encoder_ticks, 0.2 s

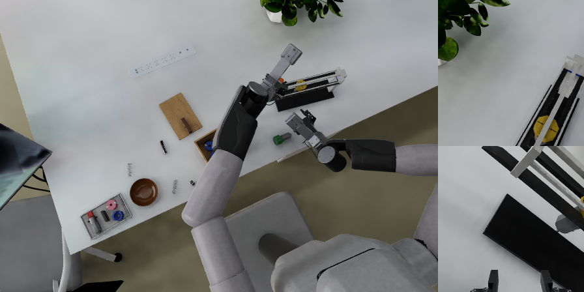R joints 52 61 -92 -112 73 26 -56, 472 -254 78, 76 -14 -63, 24 -85 48, 42. L joints -82 -2 89 -48 -69 38 -20, 585 -199 221, 30 -64 -70, -91 -42 0, 23. Camera 283 172 1120, 20 -9 -98, -41 -91 0
2640,2739,997,770,2874,2341,1414,42,1119,2023,3057,1503,1264,2480,1819,23

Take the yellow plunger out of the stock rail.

2595,2742,997,781,2840,2221,1381,44,1119,2023,3057,1503,1264,2480,1819,8
